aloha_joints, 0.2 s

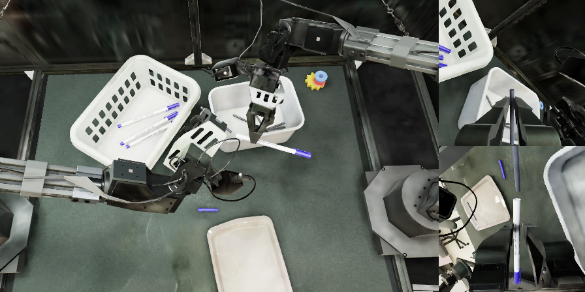R joints -40 11 12 34 78 -30, 138 -117 156, -52 27 -81, 77 -28 -58, 8. L joints -3 22 5 72 65 13, 177 -19 186, 83 -28 -48, 22 -62 75, 4. Camera -154 -27 796, 40 -2 -92, -5 -100 1
[-0.046, 0.392, 0.090, 1.251, 1.132, 0.227, 0.08, -0.693, 0.192, 0.201, 0.600, 1.357, -0.515, 0.15]

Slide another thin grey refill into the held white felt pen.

[-0.053, 0.408, 0.069, 1.244, 1.142, 0.231, 0.00, -0.693, 0.192, 0.201, 0.600, 1.357, -0.515, 0.00]
